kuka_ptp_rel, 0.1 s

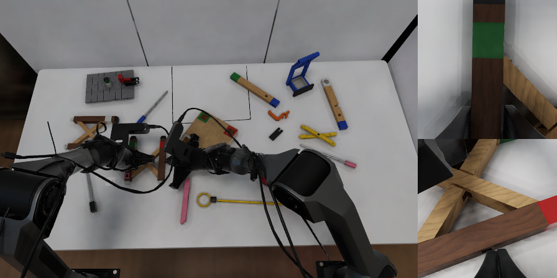R joints 46 132 -77 -73 -15 55, 331 126 14, 25 66 -71, 93 -36 0, 0. L joints -13 107 -48 16 19 -27, 335 242 13, 25 0 -97, -3 -100 -1, 21. Camera 1 4 861, 43 1 -90, -3 -100 -2

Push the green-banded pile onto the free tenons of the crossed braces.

L: GRIP(21.1)
